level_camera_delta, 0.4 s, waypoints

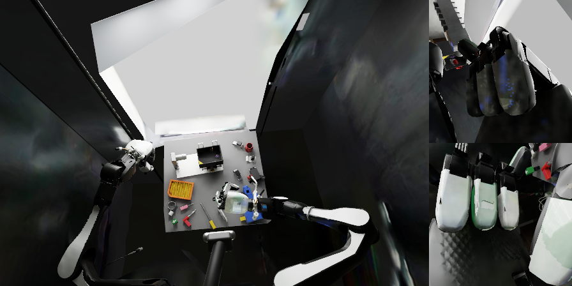R 19 1052 263, -43 90 4, 90 42 11, 28, tips 47 95 69, 52 44 77, 23 78 2, 36 76 -13, 48 75 -28. L -286 993 376, 59 80 -10, 2 11 99, 18, tips 30 -98 64, 34 -57 69, 9 -85 -1, 27 -83 -16, 40 -82 -29. Camera 1189, -2 90 43, 100 2 0

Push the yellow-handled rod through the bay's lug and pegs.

R478516438519483485497t500500500i500500500 L505501500500502500506t500500500i500499500
